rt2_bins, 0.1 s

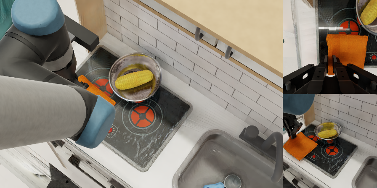R 307 173 111, 0 0 -100, 1 -100 0, 9. Camera 92 -187 957, 32 24 -92, 59 -80 0

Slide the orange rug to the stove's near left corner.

0 128 129 128 128 128 128 254
